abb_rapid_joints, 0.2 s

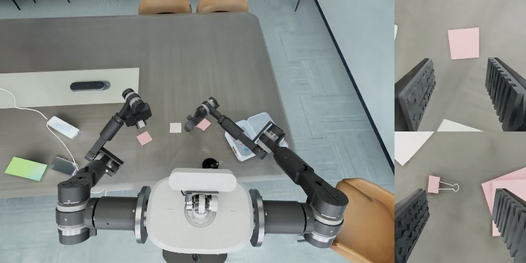R joints -37 103 37 -45 31 73 -1, 590 38 66, 24 16 -96, 72 -69 6, 48. L joints -123 -81 128 -105 -32 124 100, 518 324 192, 0 0 -100, -52 86 0, 40. Camera -109 20 1345, 46 -1 -89, 2 -100 2
T_ROB_R: MoveAbsJ [-36.9,102.9,36.9,-44.7,30.8,73.5,-1.0], vmax, fine, tool0;
T_ROB_R: g_MoveTo 48.3;
T_ROB_L: MoveAbsJ [-122.7,-81.2,127.8,-104.9,-31.6,123.5,100.1], vmax, fine, tool0;
T_ROB_L: g_MoveTo 40.2;

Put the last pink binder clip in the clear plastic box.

T_ROB_R: MoveAbsJ [-37.8,104.2,38.3,-43.7,29.3,73.4,4.5], vmax, fine, tool0;
T_ROB_R: g_MoveTo 48.2;
T_ROB_L: g_MoveTo 39.7;
